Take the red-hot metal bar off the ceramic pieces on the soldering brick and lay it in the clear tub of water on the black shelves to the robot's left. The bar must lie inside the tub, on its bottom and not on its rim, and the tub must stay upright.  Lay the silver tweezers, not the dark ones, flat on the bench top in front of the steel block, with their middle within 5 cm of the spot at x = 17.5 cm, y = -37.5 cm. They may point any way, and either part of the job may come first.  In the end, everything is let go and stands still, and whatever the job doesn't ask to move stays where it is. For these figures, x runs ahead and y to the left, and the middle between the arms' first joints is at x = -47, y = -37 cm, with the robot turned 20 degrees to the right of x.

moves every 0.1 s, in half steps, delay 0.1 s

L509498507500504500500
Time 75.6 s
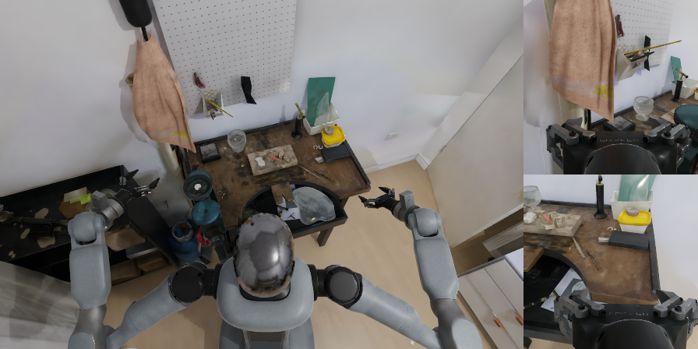C557 R611774407465558573591501542102e630736262 L385735408537527589592500461102e368745261

L518498516498506500500
L542496537496514502491e468448533
L559494552496520502491e458432552
L571492566495524506486
L577488572493526505490
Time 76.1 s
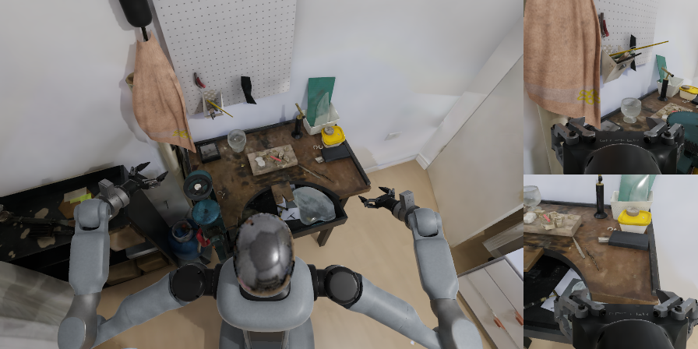C557 R611774407465558573591501542102e630736262 L399733420551531580584501446089e362735276

L585484575491528507486
L583486575491526507490
L585494573487526507485
L587504570483524508489
L588516566479522508484
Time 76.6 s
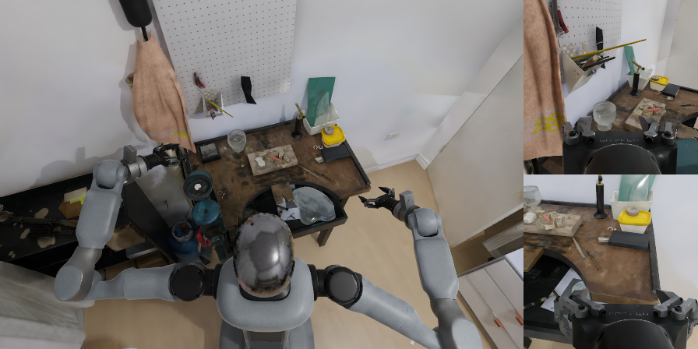C557 R611774407465558573591501542102e630736262 L421731437566542563570499428069e357724304

L590528560477520506489
L587548551477516508484
L586562541477514510489
L585570529482514516484
L582574521488514523489
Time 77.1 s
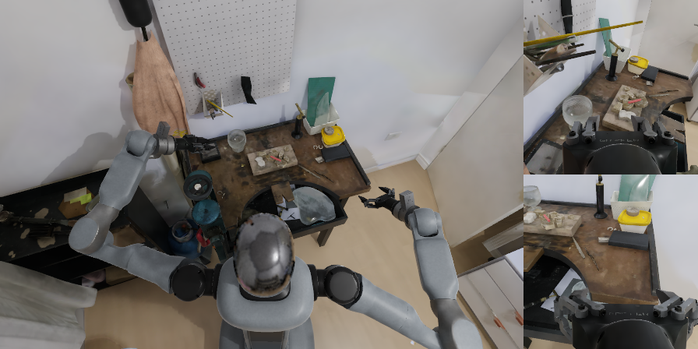C557 R611774407465558573591501542102e630736262 L448745448569560540556490418044e364712335

L584578509495516530485
L582580501500520536490
L581570490506526539486e552440560
L578562488512528539490e555436554
L567550491516530538490
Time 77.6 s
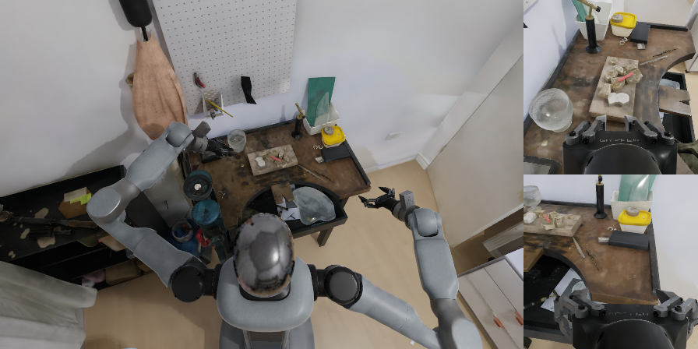C557 R611774407465558573591501542102e630736262 L469763448553579532538512408023e377699352

L565544491516532536495
L565532497517532534500
L566528499517532534500e582428541
L566524505515534534500e600420541
L561522512512534535500
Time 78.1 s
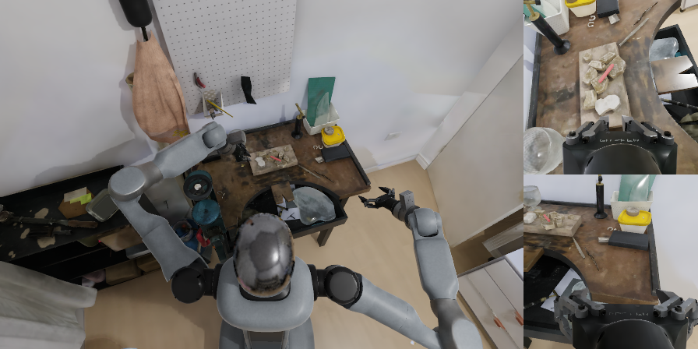C557 R611774407465558573591501542102e630736262 L485770448538587531505531405020e396687364

L562520525506532535500
L567518531504534535500
L566518543503532532500
L565518549499532532500e650506544
L555514550497526526500e631526538
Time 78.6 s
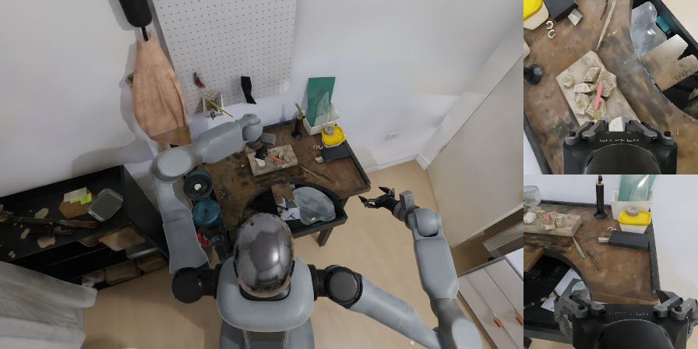C557 R611774407465558573591501542102e630736262 L504776455516596522461527412020e429681376

L543508551498520518500
L524504539499512510500
L515502528499508506500
L503502514
L499502508e501514506
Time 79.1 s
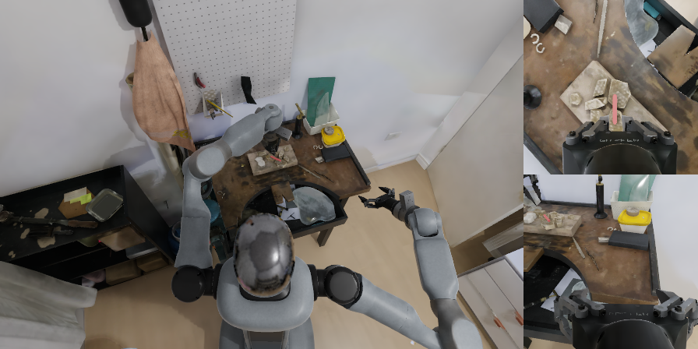C557 R611774407465558573591501542102e630736262 L510777462510597520451522416020e446686380

Le495510506
hold
hold
hold
L498522504
L497540506
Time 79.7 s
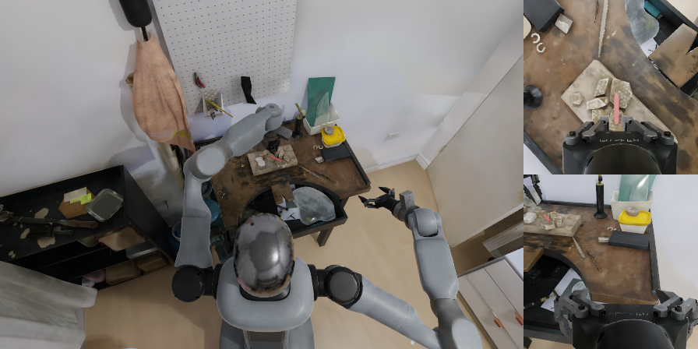C557 R611774407465558573591501542102e630736262 L510779462511597520451522416020e446689381

L498544504
L500534504
L500526504e493530511
L500522504e491530511
L504516500
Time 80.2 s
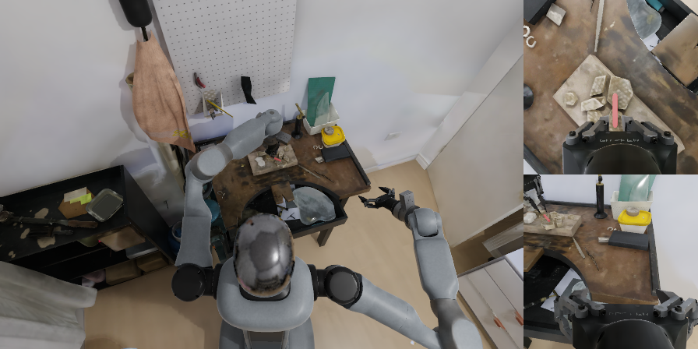C557 R611774407465558573591501542102e630736262 L509787463510598520451522416020e445693383

L502510500
L502510502
L504512504
L504514504e495526508
L504510502e493524507
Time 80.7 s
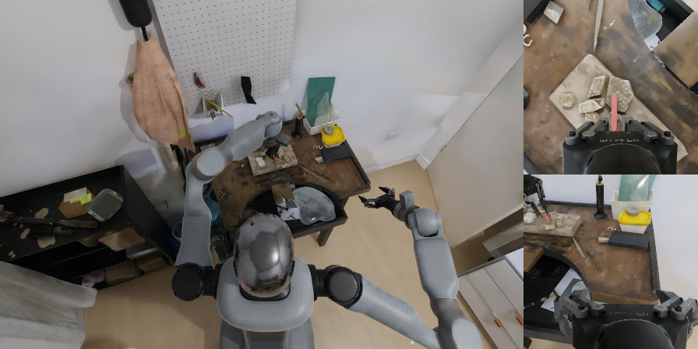C557 R611774407465558573591501542102e630736262 L509790464510597520451522416020e445696384

L506506497498500498479
L500500500500500500479
L500500500500500500490
L502500500500500500493
L502500500500500500493
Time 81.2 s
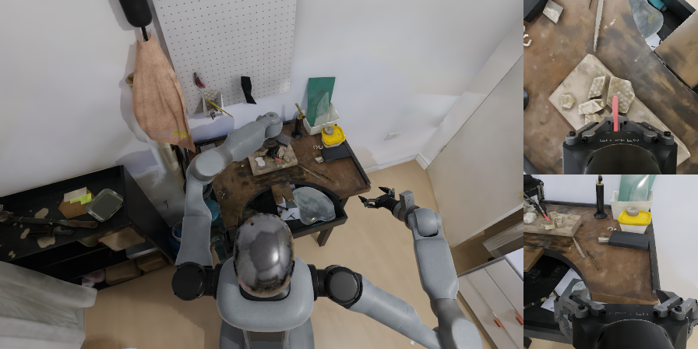C557 R611774407465558573591501542102e630736262 L510790464510598519451522416008e444697385

L500500500500500500493
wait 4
L500488498
L500476498
L498450498
L496432496
L481440494506500501492
L465460490508502501492
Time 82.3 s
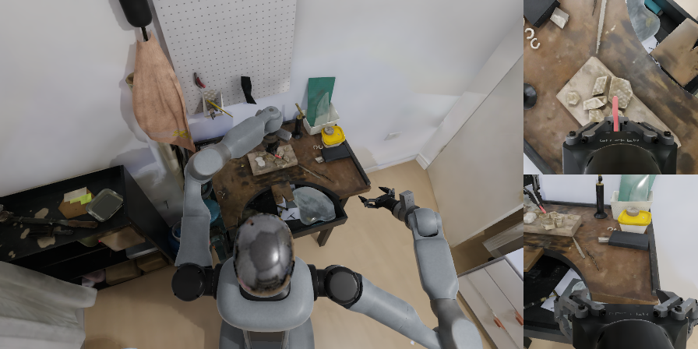C557 R611774407465558573591501542102e630736262 L507778462510597521451524416008e437692382

L436484481512504501492e407474482
L414496477518506502492e384478474
L400504471518508504492
L397504469517512506492
L388502478515510506492
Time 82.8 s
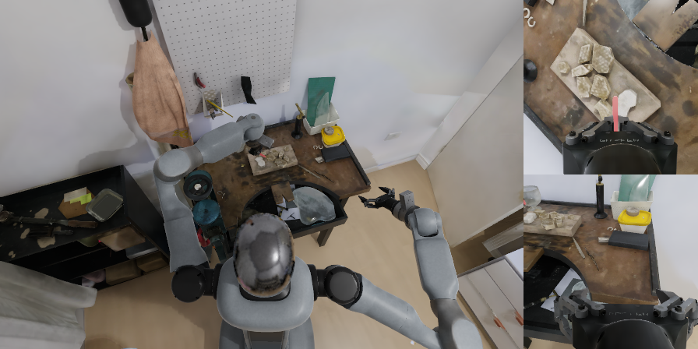C557 R611774407465558573591501542102e630736262 L482776459509593537446535424008e413686373

L385500484512508505492
L387496486506506503492
L386492490502504502492
L385486488500500500492
L385484480496498498492
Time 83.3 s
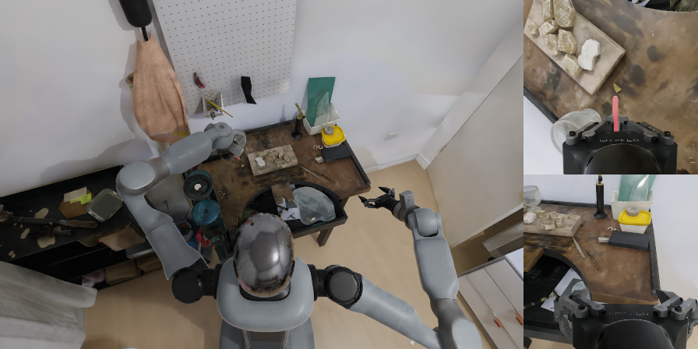C557 R611774407465558573591501542102e630736262 L451774456508591540443537427008e390686359

L386482474492496495492
L389482470493496493492
L389480466493494491492
L390482460491494491492
L392484458491492489492
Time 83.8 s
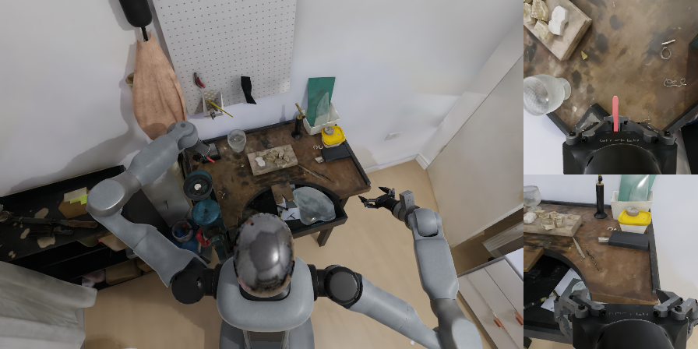C557 R611774407465558573591501542102e630736262 L425770448513593533447535423008e375691345

L392486456493490489492
L390492454495486491492
L392496454497484494492
L392506454496480496492
L394512455496476498492
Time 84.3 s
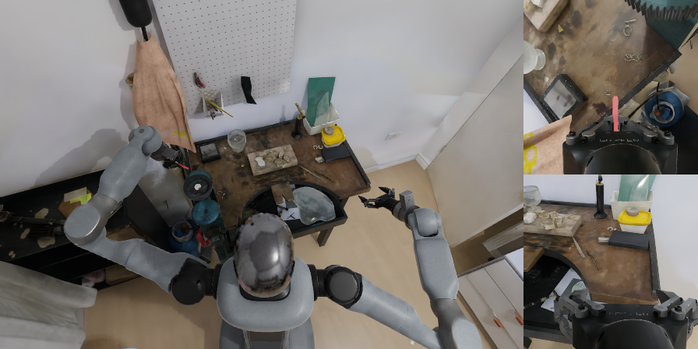C557 R611774407465558573591501542102e630736262 L397769436515594530460534415008e363700328

L394516457498472500492
L394520459498468500492
L394524461498464500492
L391524464498462502492
L391524468498462502492e491528469
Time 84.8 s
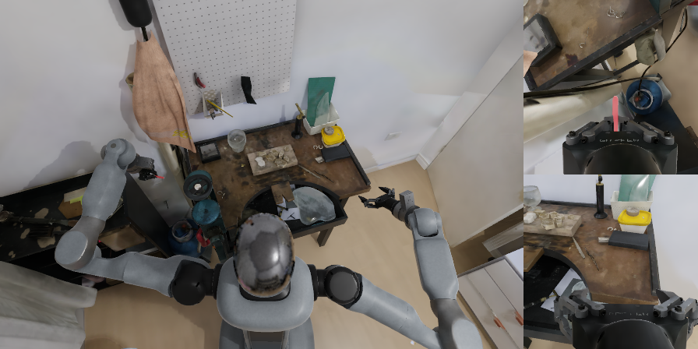C557 R611774407465558573591501542102e630736262 L365775424502595531491531405008e357713314

L390524472496462500492
L386526474496464498492
L384526474496464498492
L382528472494466495492
L384528472494468495492
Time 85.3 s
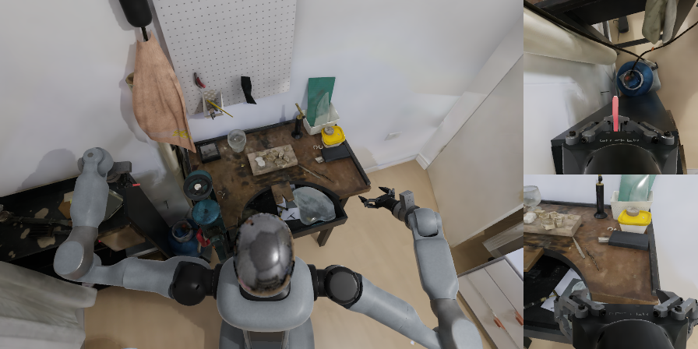C557 R611774407465558573591501542102e630736262 L337782417496596527521527406008e356716311

L381532467494466497492
L385532468494468497492
L387534466494468499492
L387536464496466502492
L407534468496472502492
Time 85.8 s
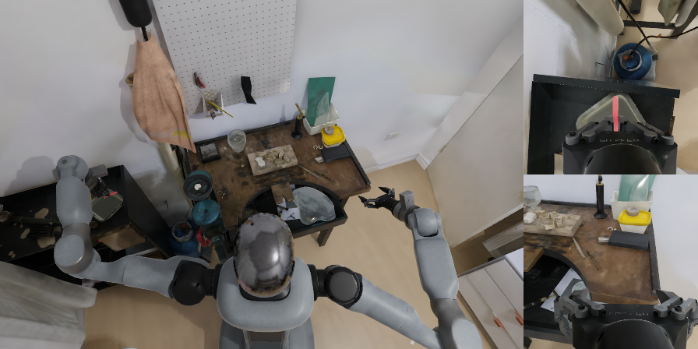C557 R611774407465558573591501542102e630736262 L310791409491597520547522415008e357713315

L423530472496476504492
L448518482498484504492
L467512486500490504492
L485504494
L496502500e502492504
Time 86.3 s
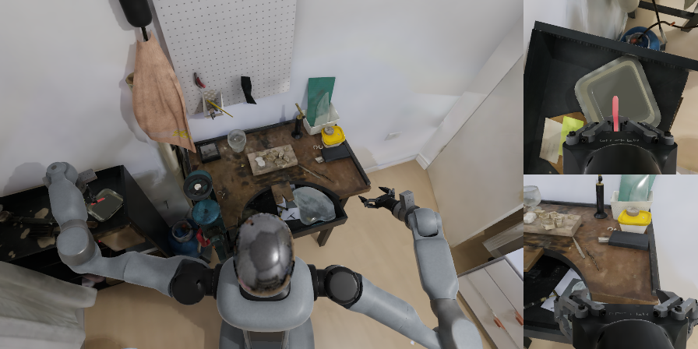C557 R611774407465558573591501542102e630736262 L300794405486597518555523420008e358712318

Le502490504
hold
hold
hold
hold
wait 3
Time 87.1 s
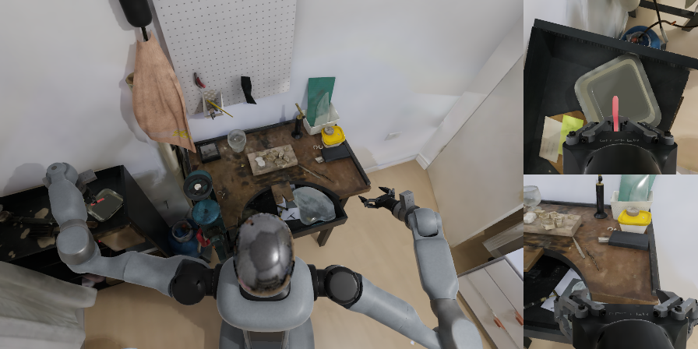C557 R611774407465558573591501542102e630736262 L300795405486597518555523420008e358711318

L502510502
L504520504
L507546509
L508564515
L503566510
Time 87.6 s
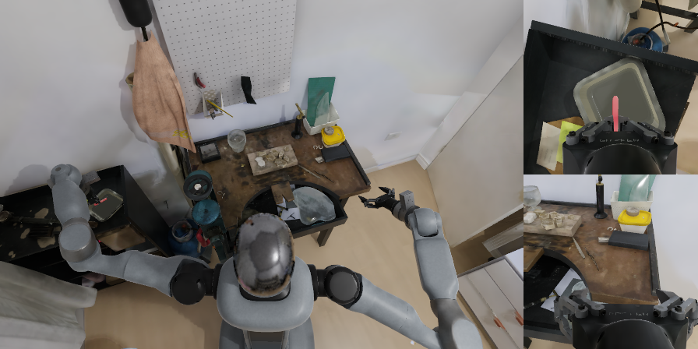C557 R611774407465558573591501542102e630736262 L302804409486597519555523420008e359711322

L495560506
L494546503
L494534501
L496522504
L496518502
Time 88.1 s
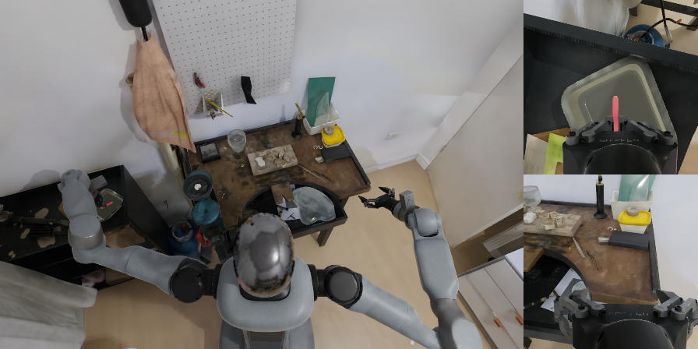C557 R611774407465558573591501542102e630736262 L301814410486597518555523420008e360712327

L496512500
L498508500
L500504502
hold
hold
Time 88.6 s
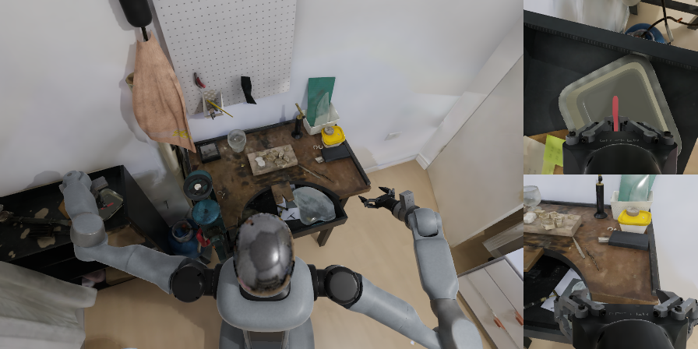C557 R611774407465558573591501542102e630736262 L301815410486597518555523420008e361713329

hold
L500500500500500498514
L500500500500500498512
L498496498498500500511
L502494496
L500484498
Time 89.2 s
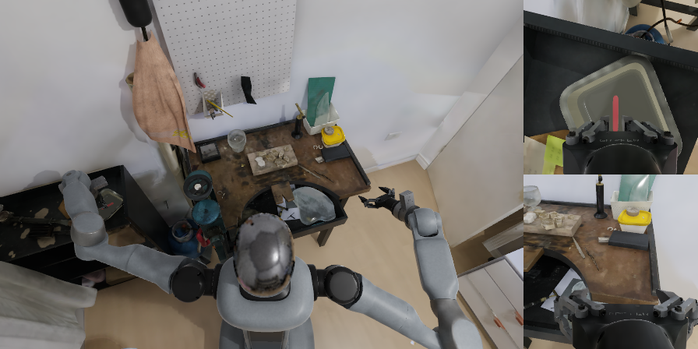C557 R611774407465558573591501542102e630736262 L301814410486597518555522419020e360712328

L502474498
L505448488500500500508
L510424483500500500508
L517422488502500498509
L519430490502500496505
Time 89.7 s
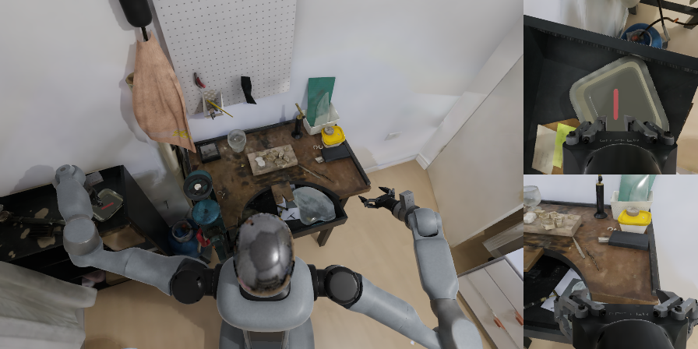C557 R611774407465558573591501542102e630736262 L302797407485597517555522420030e359710321

L515454490
L509470495
L505490494
hold
L500504496
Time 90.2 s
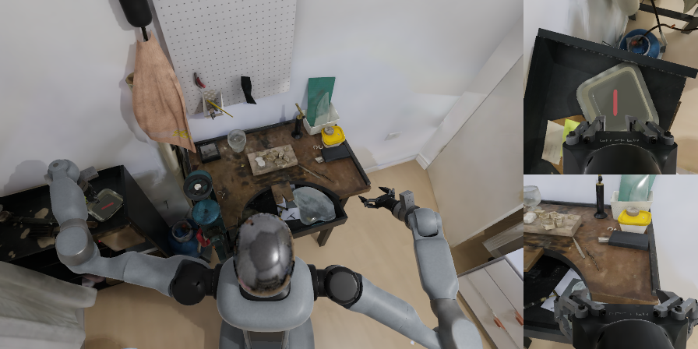C557 R611774407465558573591501542102e630736262 L303792407486597518555523420032e358710317

L500504496
L500504496
L500504496
L500502498
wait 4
R493504509498498500495
R486510517496494500495
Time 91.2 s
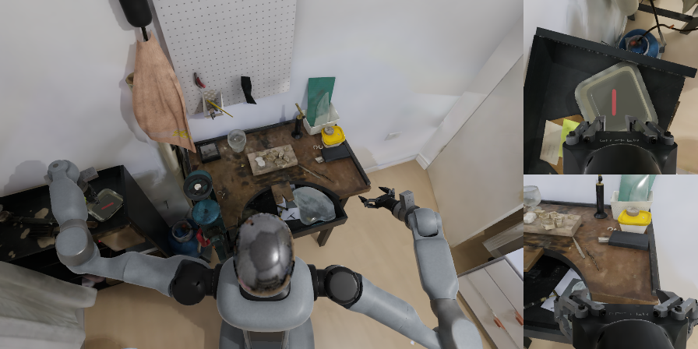C557 R611774408465559573590501543101e632734265 L303792406487598518555522420032e358710317

R468522539492488497485
R456532558488482495487e539454593
R440538572483476492475e541448629
R435544582479474488481
R427540583474474483469
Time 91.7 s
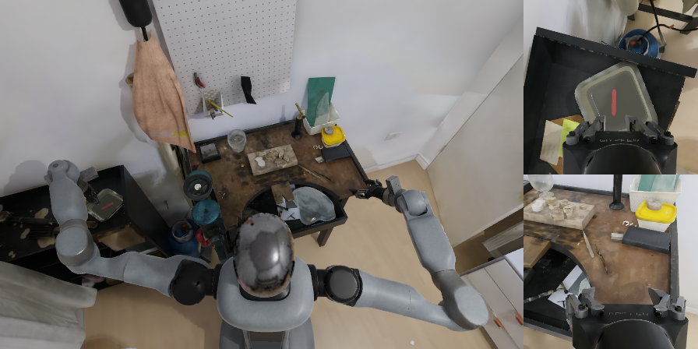C557 R596783425457571556581502559069e637722294 L303792406487598518555522420032e358710317

R423538580470474481478
R422526576468476477467
R426522569467480470477
R435514562464484460475e379296698
R439502560469484454485e330310685
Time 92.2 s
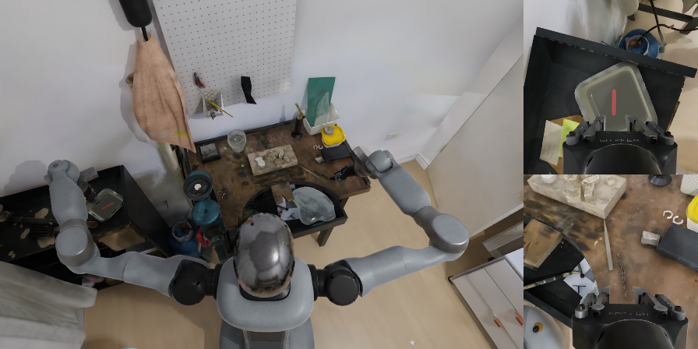C557 R574789441468592522569506572026e620698338 L303792406487598518555522420032e358710317

R438504550473488455492
R431510543472490459500
R440506534480494464500
R456504532485498466500e300464567
R478502518490500477500e359484539
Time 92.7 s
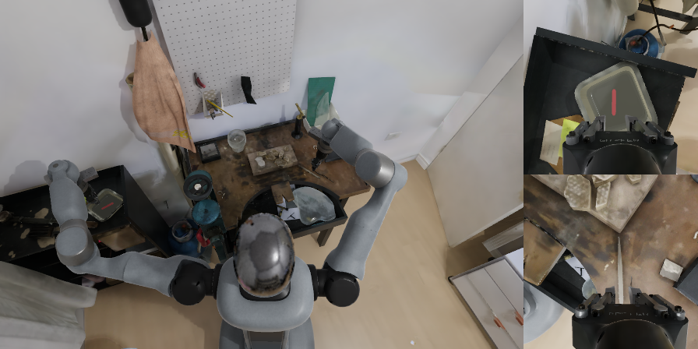C557 R558790448494600502566503575021e581674366 L303792406487598518555522420032e358710317

R490500517497500486500
R503500506499502492500
Re481500504
hold
hold
